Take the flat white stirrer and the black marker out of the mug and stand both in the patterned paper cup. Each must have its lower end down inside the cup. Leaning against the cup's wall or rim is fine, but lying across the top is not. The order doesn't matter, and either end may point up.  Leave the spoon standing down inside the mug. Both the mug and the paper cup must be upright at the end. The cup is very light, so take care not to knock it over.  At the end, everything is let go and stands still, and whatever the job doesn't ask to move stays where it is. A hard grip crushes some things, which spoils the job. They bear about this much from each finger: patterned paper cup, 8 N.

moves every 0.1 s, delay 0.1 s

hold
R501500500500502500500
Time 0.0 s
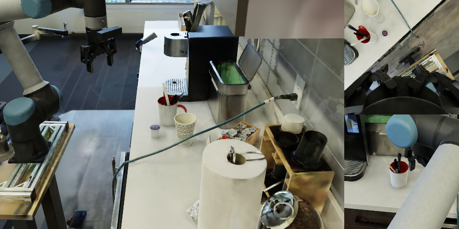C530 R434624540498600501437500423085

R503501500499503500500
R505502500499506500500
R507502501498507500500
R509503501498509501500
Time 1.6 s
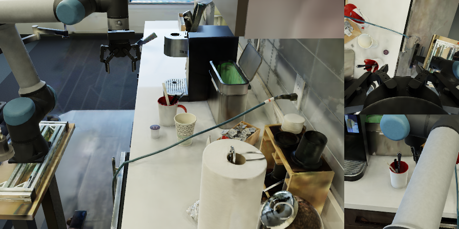C530 R454630545500599485402497481085

R524510513495523494500
R524510515495523493500
R524511516495523493500
R523511518495524493500
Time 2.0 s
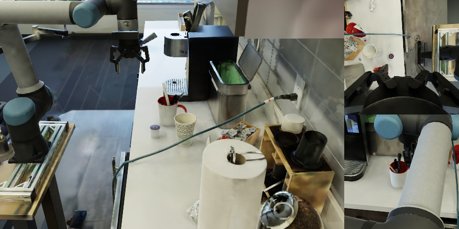C530 R462633550503598478401505510085

R523512519496524492500
R523511521496523491500
R522512521496523490500
R521512522497522490500
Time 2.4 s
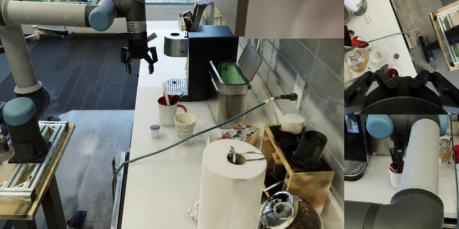C530 R470636557506596472409517538085

R520513523498522489500
R520513524498521489500
R518513525498521489500
R517512525498521489500
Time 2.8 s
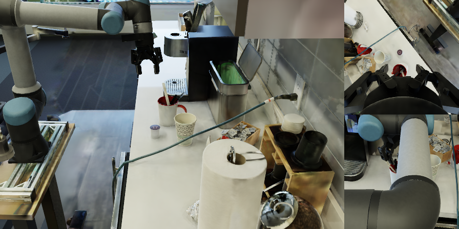C530 R478641566512593466428531562085

R516512525499520489500
R515512524499518489500
R513512523500517490500
R511512523500516490500
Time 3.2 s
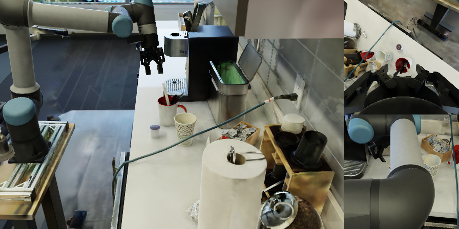C530 R483645574516591463447540575085

R511511522501515490500
R509510521500513491500
R508509519501512492500
R507509517500511493500
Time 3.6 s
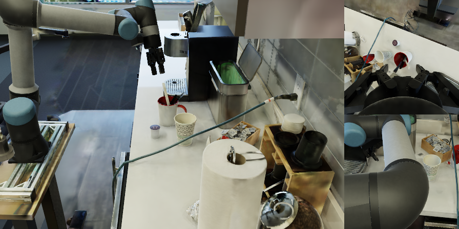C530 R486648581520590460465544583085

R506508515501510493500
R505507513500508494500
R503506510501506495500
R502505508500504497500
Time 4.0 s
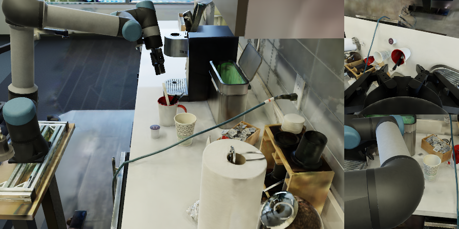C530 R488650586523588459478546586085

R501504505500503499500
R500503502
R500503500
R499502500
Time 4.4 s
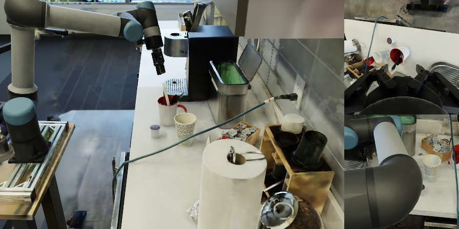C530 R489650587523588459481546587085

R499502500
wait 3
R502513496
R507533487501499500500
R508542483
R505528488
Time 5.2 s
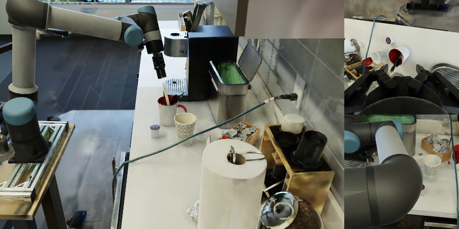C530 R490659584523588460480545587085

R501510496
hold
hold
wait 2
R501500500500500500460
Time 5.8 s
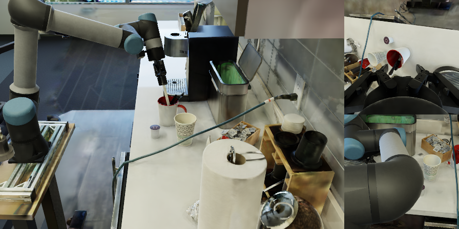C530 R491661583523588460480545587085

R501500500500500500460
R500500500500500500460
R500500500500500499460
R500500500500500499460
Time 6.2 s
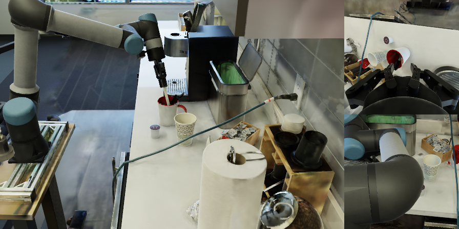C530 R491662583523588460480545587042

R500499500500500499460
R500498500500500500473
R500499500500500500488
hold
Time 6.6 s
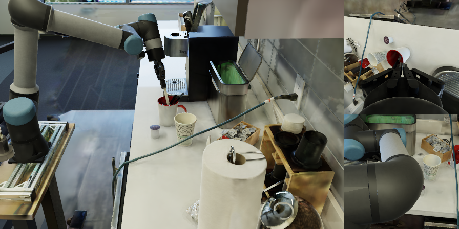C530 R491662583524588459480545587003

hold
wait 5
R498494501501500500498
R497488501503499500498
R496483502504499501498
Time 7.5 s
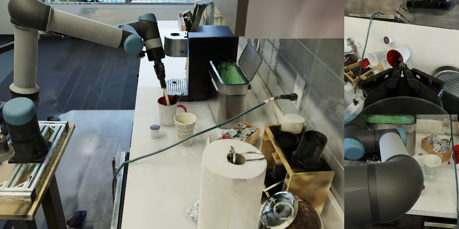C530 R490660583524589461480544588003

R497483502504499501498
R498486502503500501498
R498486502
R498485502502500500498
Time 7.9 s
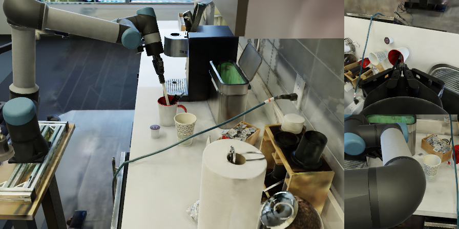C530 R489655584523591464479540589003

R497482503
R497482504502500500498
R497482504502500500498
R497483504
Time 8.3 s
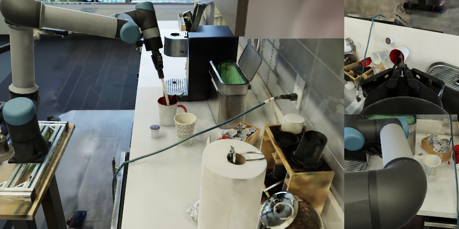C530 R488649585523591466479539590003

R497484504502499500498
R497484503
R497484503502500501498
R497483502
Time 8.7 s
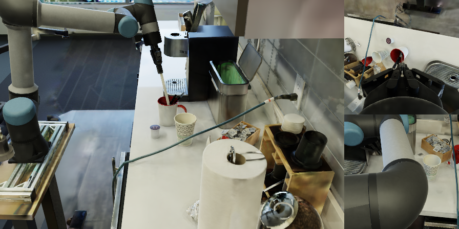C530 R487644586523592468478537590003

R498482503502500501498
R498482503
R498482503502500500498
R497484502
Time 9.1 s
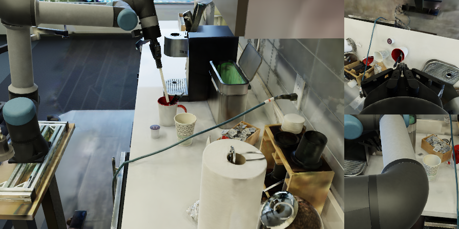C530 R486638587522593469478535591003

R499484500503501500498
R500484499503502500498
R502483498504503501498
R501482497503503501498
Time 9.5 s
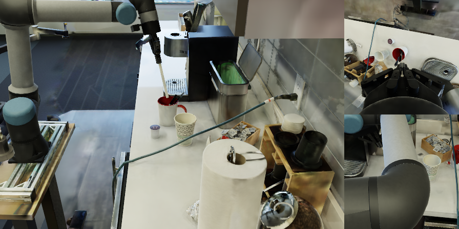C530 R486633587521594472480532592003

R502485497503502501498
R501492498
R501497500
hold
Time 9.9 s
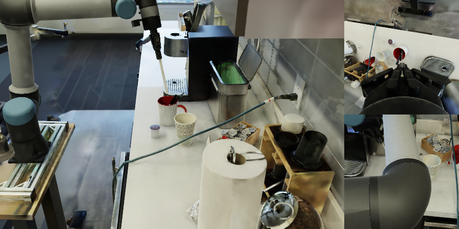C530 R486629586520594474481530594003

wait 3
R504500493502501501498
R516499474505504503498
R530497446510508506498
R541494420515512507498
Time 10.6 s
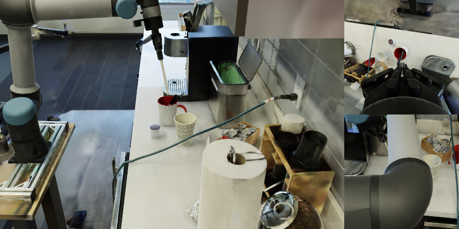C530 R491628578516596479484524596003

R543491401519515506498
R539488392521516504498
R530486394520515502498
R520487410517512500498
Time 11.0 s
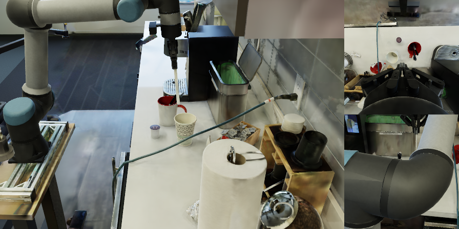C530 R505623542509600501502499600003

R511491440511507499498
R505497472505503499498
R502501493
R501503499
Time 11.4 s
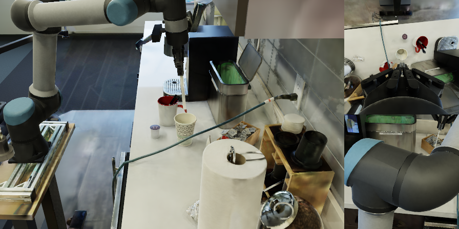C530 R507621527510599509509490599003

R501502499
R501502500
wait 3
R502511499
R505537497
R505569497
R502589498
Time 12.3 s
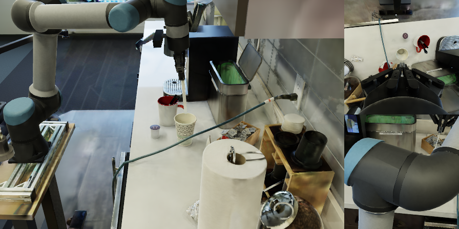C530 R509636526510599509509490599003

R496586499
R495562500
R496530500
R499509500
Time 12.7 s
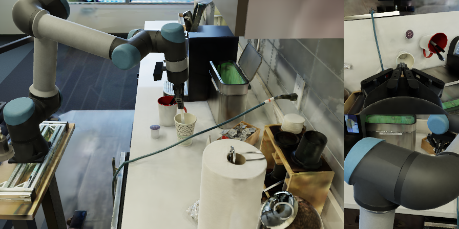C530 R508656526510599509509490599003

hold
hold
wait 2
R500500500500500501528
R500499500500500501528
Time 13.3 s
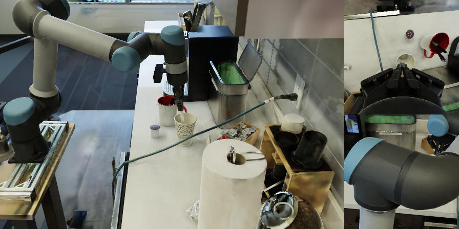C530 R508656526510599509509490599004

R500499500500500500527
R500499500500500500514
R499492499
R499486499
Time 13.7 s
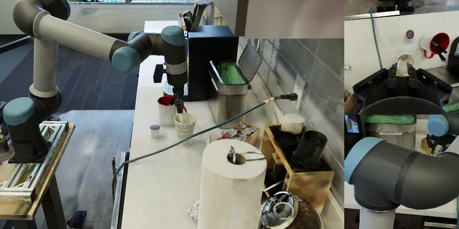C530 R508656526509599510509490599030

R498482498
R499482498
R498480498
R499485499
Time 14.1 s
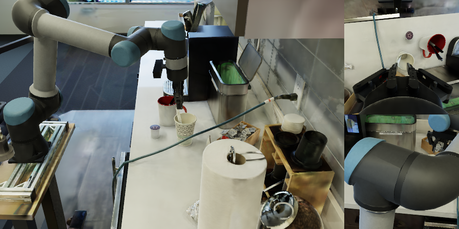C530 R507651525509599510509490599030

R499491499
R500496499
R500496499
R500497499
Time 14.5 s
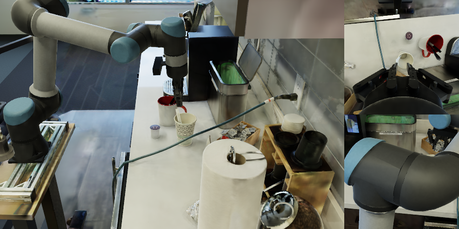C530 R507649525509599510509490599030

R500497500
R500498500
hold
hold
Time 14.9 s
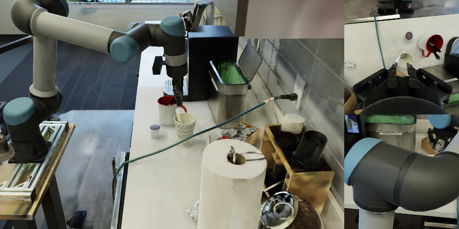C530 R507649525509599509509490599030

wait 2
R501501507499500501500
R503506526497501505500
R505512552494502511500
R504518576490503516500
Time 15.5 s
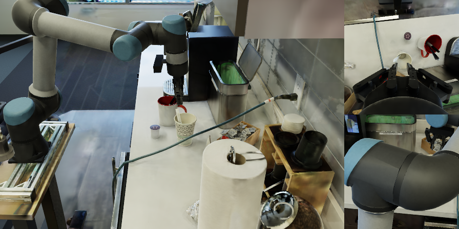C530 R508650533504600506510493599030

R501520590486503517500
R496520594483503515500
R492517588482502512500
R491514574483501508500
